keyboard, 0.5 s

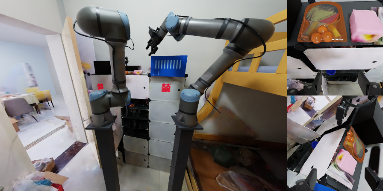R 38 -139 919, -57 67 48, -26 -70 67, 88. L -212 -20 982, 13 77 63, 98 0 -21, 68. Camera 387, 0 30 95, 100 0 0

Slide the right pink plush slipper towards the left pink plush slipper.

R> x1 L> a4 r11 s8 z19
